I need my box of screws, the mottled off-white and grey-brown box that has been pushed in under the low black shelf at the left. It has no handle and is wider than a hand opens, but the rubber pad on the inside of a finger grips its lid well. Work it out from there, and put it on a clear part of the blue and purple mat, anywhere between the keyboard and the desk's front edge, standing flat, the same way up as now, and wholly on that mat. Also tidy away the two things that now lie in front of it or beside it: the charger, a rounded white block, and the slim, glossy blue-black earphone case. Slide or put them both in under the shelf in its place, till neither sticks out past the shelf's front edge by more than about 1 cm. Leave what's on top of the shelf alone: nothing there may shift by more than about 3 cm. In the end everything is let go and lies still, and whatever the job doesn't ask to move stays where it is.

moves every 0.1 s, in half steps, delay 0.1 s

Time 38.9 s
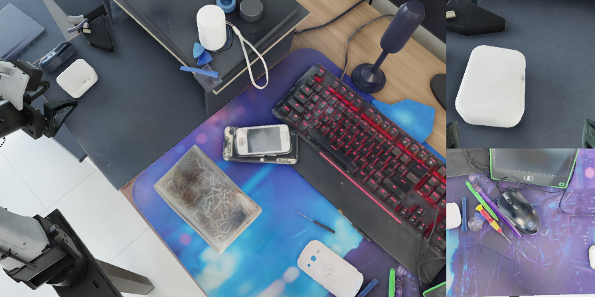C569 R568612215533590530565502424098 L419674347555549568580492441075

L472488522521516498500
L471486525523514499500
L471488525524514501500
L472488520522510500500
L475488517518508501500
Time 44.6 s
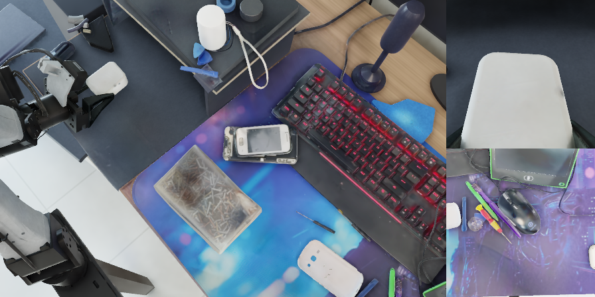C569 R568612215533590530565502424098 L439680352567539563570497428055

L553484519504494500490
L571490520
L547496513497494497490
L542508517491490495490
L548510526495490498490
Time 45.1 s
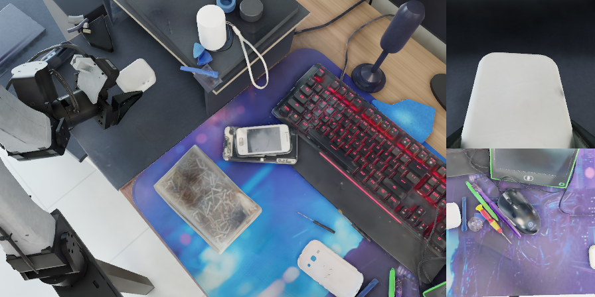C569 R568612215533590530565502424098 L453678354568538563568500426055

L567512531495492498490
L542506528495490498490
L529502544499488498490
L522496558506488500490
L529496559506490500490
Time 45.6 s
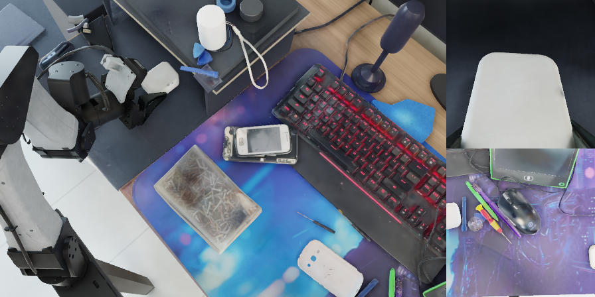C569 R568612215533590530565502424098 L465683356568540561567496426055

L525496550504492500490
L517492547506492500490
L511494543506492498490
L509496537504492498490
L508498534502492499490
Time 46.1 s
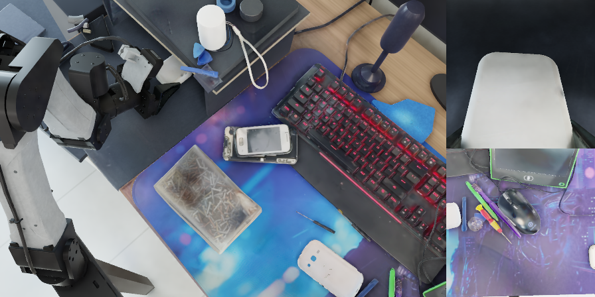C569 R568612215533590530565502424098 L471684362568539561568498426055

L506500530502492499490
L504500531502492499490
L505502528502492499490
L504502524500492500490
L500502520500492500490
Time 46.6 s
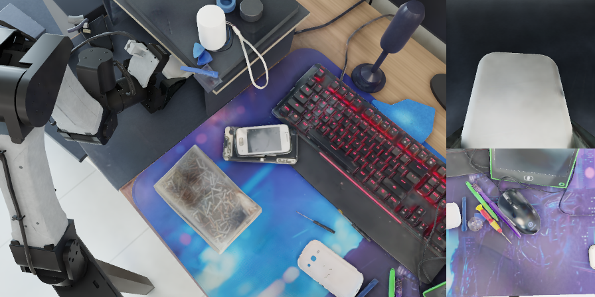C569 R568612215533590530565502424098 L474684365569538562567498426055

L496502517500492500490
L494502516500492500490
L494502516500494500490
L494502516500494500490
L495502513501494502490
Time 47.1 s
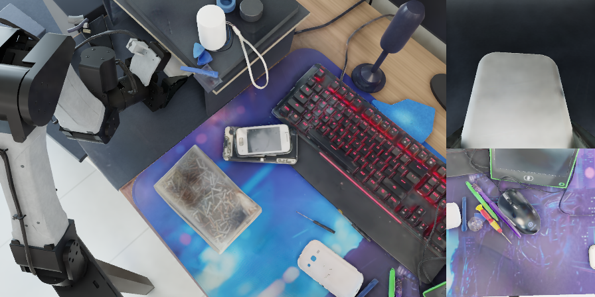C569 R568612215533590530565502424098 L474684367568538562568498427055

L494502507
L493502505
L495502504
L494502502
L496502502
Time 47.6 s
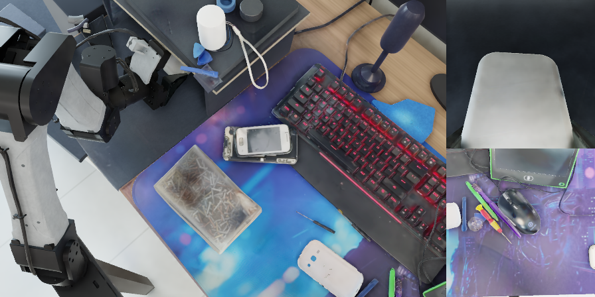C569 R568612215533590530565502424098 L474684368567538564569498428055

L496502502
L496502502
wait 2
L498502501498500501519
L500502500498500501519
L500500500500500500517
L504492498
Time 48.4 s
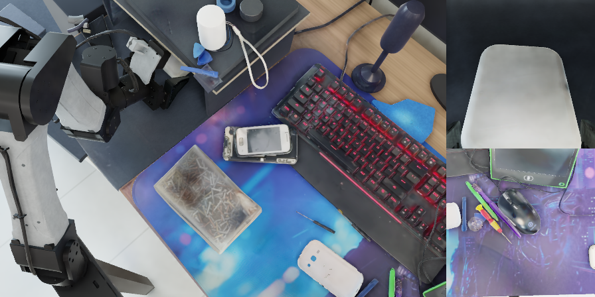C569 R568612215533590530565502424098 L473686368566540564571498429072

L504494498
L504494498
L506494498
L488492481
L471490467
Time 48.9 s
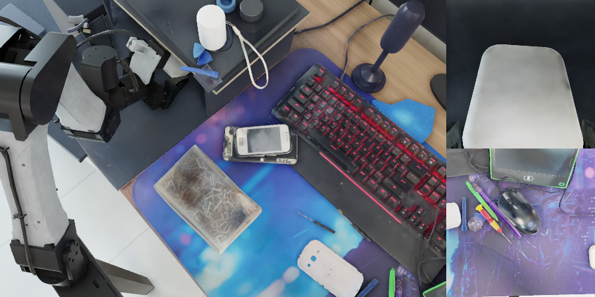C569 R568612215533590530565502424098 L473686368565539565571498429073

L451486449
L433478443
L446476453
L446466464502504499500
L443458472504506498500
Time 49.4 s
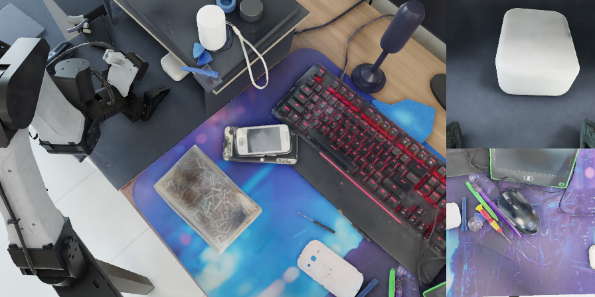C569 R568612215533590530565502424098 L462685360564541565572497431073

L429448475506504500500
L429442480511506500500
L432440478513508501500
L431438481513510501500
L459444489518512501500
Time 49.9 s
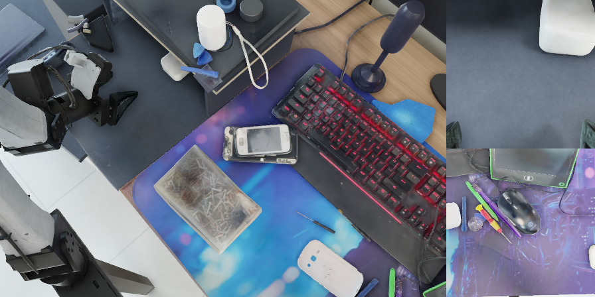C569 R568612215533590530565502424098 L446682355561546565575491435073

L455436501523512503500
L447436498520510502500
L427432496519506503500
L450434504523508503500
L449440513526510504500
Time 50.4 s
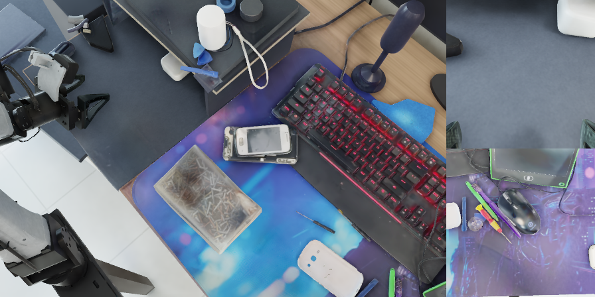C569 R568612215533590530565502424098 L433678352561547564576489436073

L441450514523510503500
L424454516521508504500
L422468526520508502500
L426480531520508500500
L430486534520508500500
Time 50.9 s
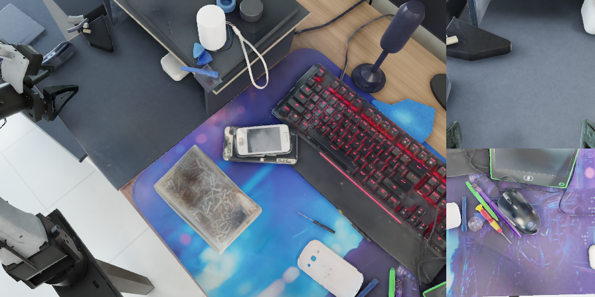C569 R568612215533590530565502424098 L418674355560545566576492435073

L450482525520506500500
L459480521517506499500
L464480517514506496500
L462482518514504496500
L466482516514504498500
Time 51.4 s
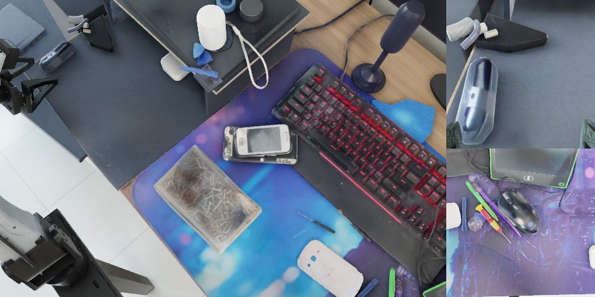C569 R568612215533590530565502424098 L408675360561543566575495434073

L473482513514504496500
L477482512512502497500
L480482508511502495500
L482482508508502494500
L482482510509502496500
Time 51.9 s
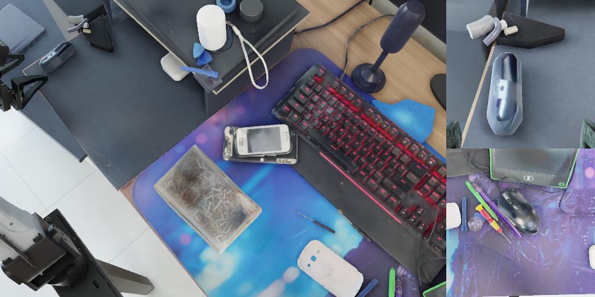C569 R568612215533590530565502424098 L402676362561542567575497434073

L480482510511502495500
L485480506509502496500
L491480504508502494500
L494480502509502496500
L497480503508500494500
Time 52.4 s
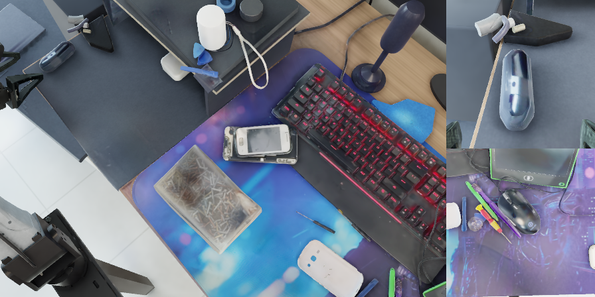C569 R568612215533590530565502424098 L400676363561542567575498433073

L497482503508500494500
L498482501506500493500
L498484501507500495500
L498488501
L499490503
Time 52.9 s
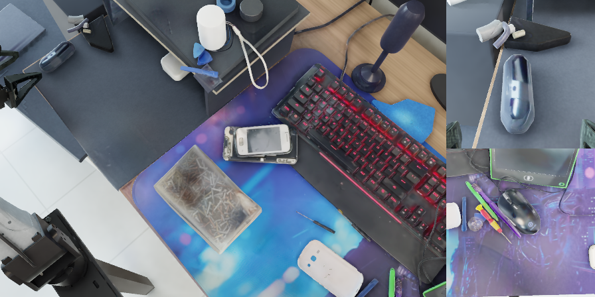C569 R568612215533590530565502424098 L400674363562539568574498433073

L499494503
L498496501
L498496501
hold
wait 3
L510516513500500500485
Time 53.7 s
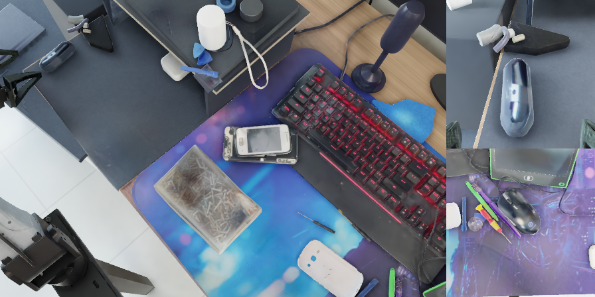C569 R568612215533590530565502424098 L400674363563538568574497433073

L519530525500500500485
L530542520494500496492
L545558509485500489500
L547564504482500488500
L542560502482500488500
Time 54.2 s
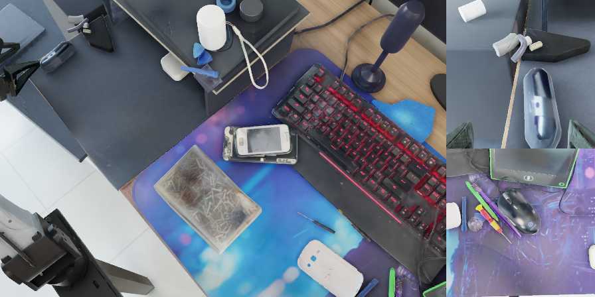C569 R568612215533590530565502424098 L400675369560535572575506434058

L533552497483500490500
L531550496484500492500
L531548496485500495500
L531550496485502495500
L533550497485502495500
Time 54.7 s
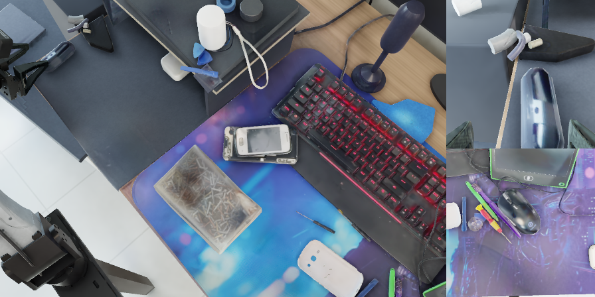C569 R568612215533590530565502424098 L402678371561535571575503434058

L530550498488502496500
L527544497488500496500
L527540491487500495500
L524538490487500495500
L523538488488502496500
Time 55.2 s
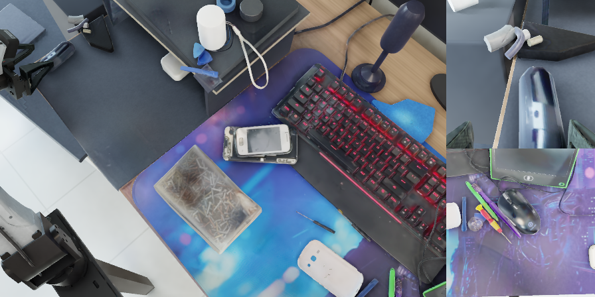C569 R568612215533590530565502424098 L403680372561535571575503434058

L523538488488502496500
L523536488488502496500
L520530490490502498500
L512518493493500499500
L505508496
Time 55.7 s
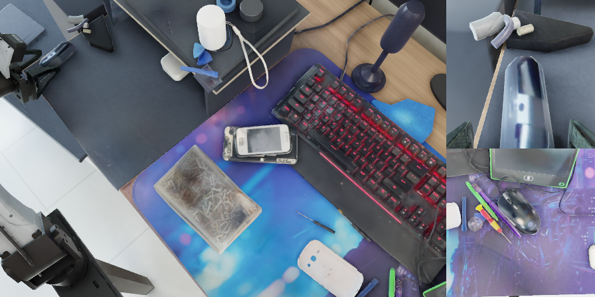C569 R568612215533590530565502424098 L406684371562537569575499434058

L501504497
hold
hold
hold
L500498500500500500460
L502498499500500500460
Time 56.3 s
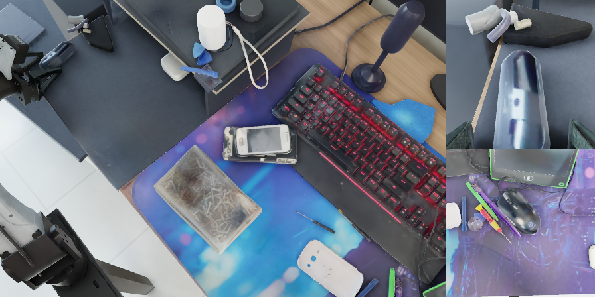C569 R568612215533590530565502424098 L406685371562538569575498434048

L500498500500500500463
L500498500500500500472
L500498500500500500472
L500498500500500500472
L500478500
L500458500
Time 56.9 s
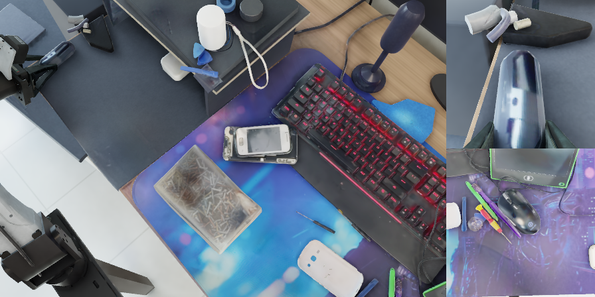C569 R568612215533590530565502424098 L406685371562538569575497434029

L522444491
L539432484507502506490
L557440476511502506490
L563450474513502505490
L566466466507500501490
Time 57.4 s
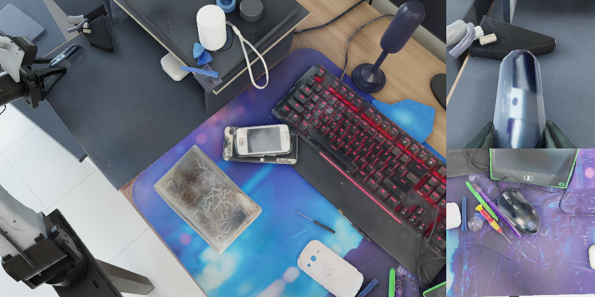C569 R568612215533590530565502424098 L415680365563539567574496433029

L546474476
L547474483
L554472484506498504490
L567474479
L567478505
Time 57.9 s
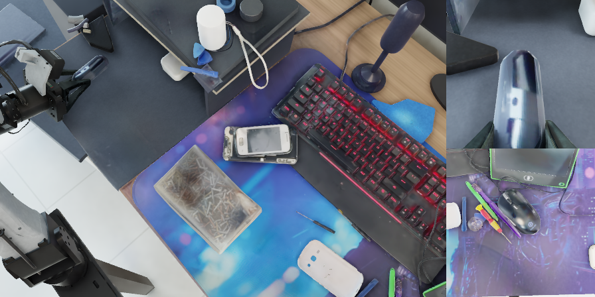C569 R568612215533590530565502424098 L429680358564539566573496432029

L563484532504498500490
L559490547
L556502552497494497490
L552514558494492496490
L549510571497492499490
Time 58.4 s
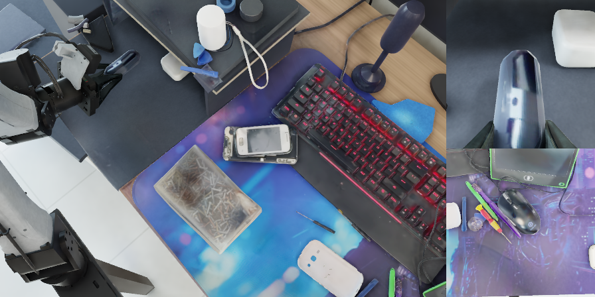C569 R568612215533590530565502424098 L445680362566538564570498429029

L526496563503492501490
L522494562504492500490
L520496563507492501490
L526498563507494501490
L521496556507494501490
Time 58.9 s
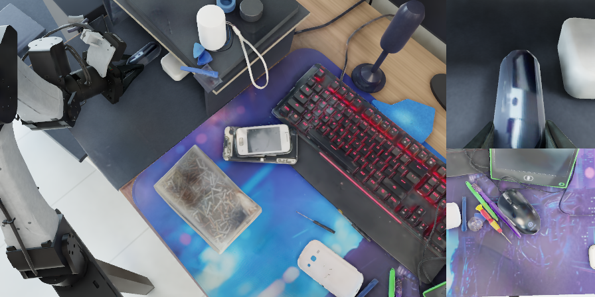C569 R568612215533590530565502424098 L454684371566540564571496430029

L515492552507494501490
L511492547507494501490
L508494540507494501490
L506496536507496501490
L504498535505496502490
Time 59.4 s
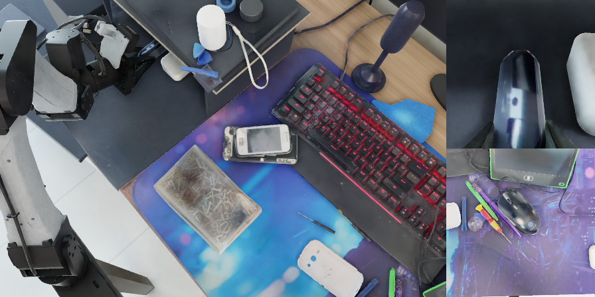C569 R568612215533590530565502424098 L459685376565540564571496430029

L505498533505496502490
L504500531503494501490
L503502527503494501490
L501502523
L498500520
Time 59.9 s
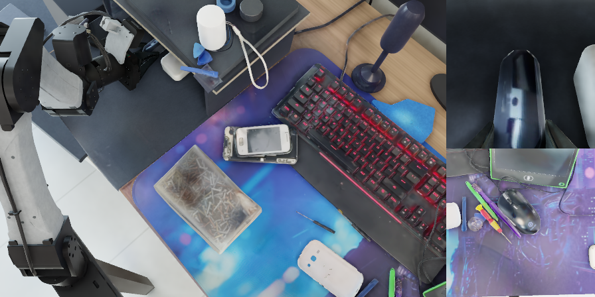C569 R568612215533590530565502424098 L461685379566539565571497430029

L496500517
L496500517
L496500517
L496500517
L495500513
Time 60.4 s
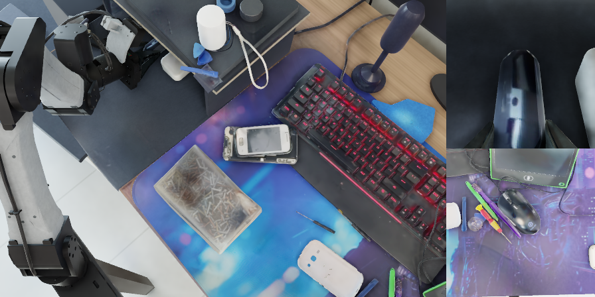C569 R568612215533590530565502424098 L461685380566538565571497430029

L493500509
L494500507
L495500504
L497500503
hold
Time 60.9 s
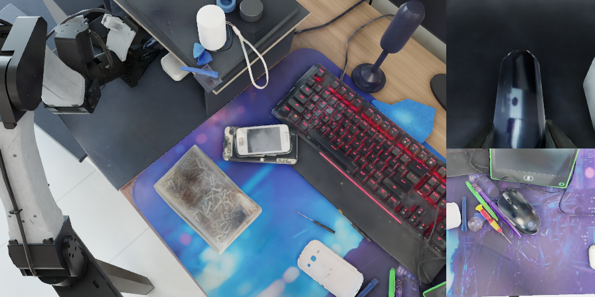C569 R568612215533590530565502424098 L461685381565538566572498431029

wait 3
L498500501500500500518
L498500501500500500518
L500500500500500500515
L502494499
L502494499
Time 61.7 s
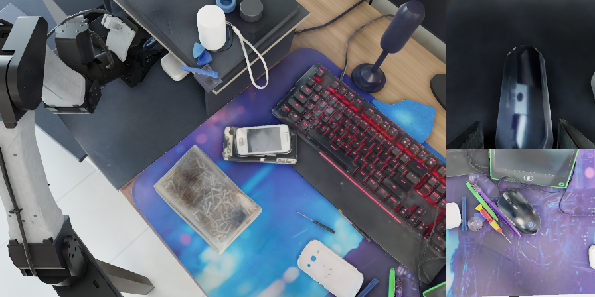C569 R568612215533590530565502424098 L460686382563539567574498432046

L502494499
L485492480
L471488462
L459480439
L451472423
L462468434
L474444422508504499500
L482420406513502499500
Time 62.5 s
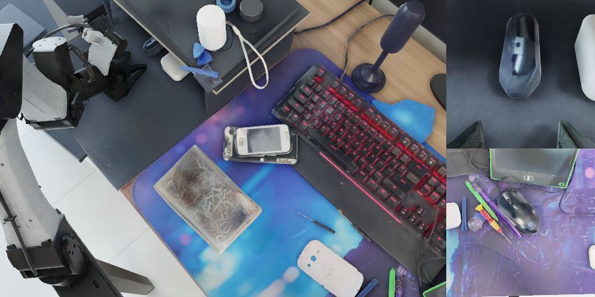C569 R568612215533590530565502424098 L452685371562541567575495434046

L482402388514500496500
L481396387516500498500
L489430422512502497500
L498460460511504500500
L505488481506506500500
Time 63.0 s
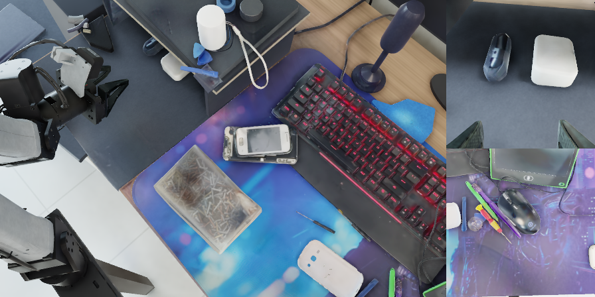C569 R568612215533590530565502424098 L448669354560536571577497436046

L503498481
L502494484
L503494486
L502492490
L502492495
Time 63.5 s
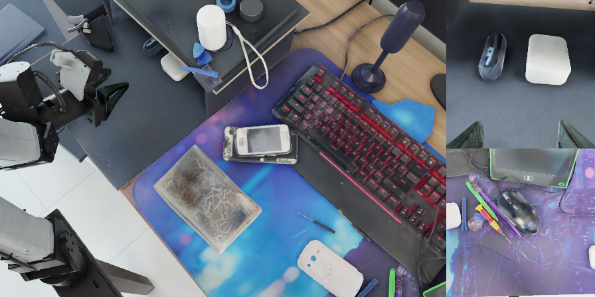C569 R568612215533590530565502424098 L448669352562536570576496435046

L501492497
L500496500
hold
hold
hold
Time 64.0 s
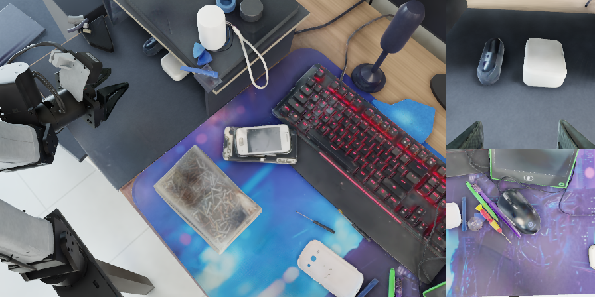C569 R568612215533590530565502424098 L448668351562535570575498434046

hold
hold
hold
hold
hold
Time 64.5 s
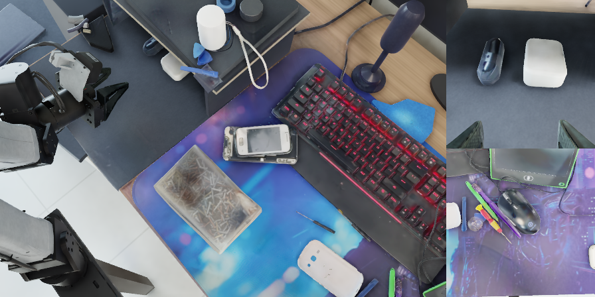C569 R568612215533590530565502424098 L448668351562535570575498434046

hold
hold
hold
hold
hold
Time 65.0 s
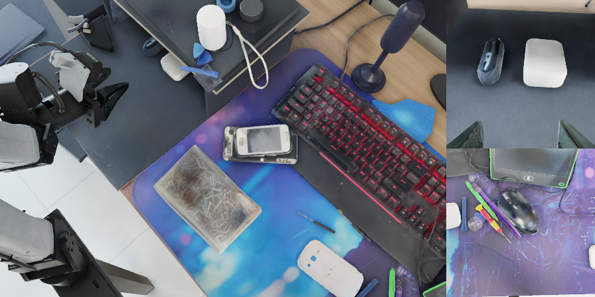C569 R568612215533590530565502424098 L448668351562535570575498434046

hold
hold
hold
hold
hold
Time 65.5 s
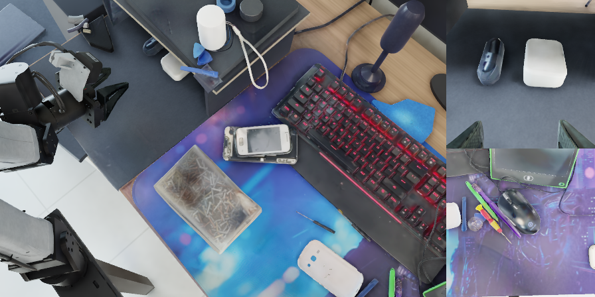C569 R568612215533590530565502424098 L448668351562535570575498434046

done
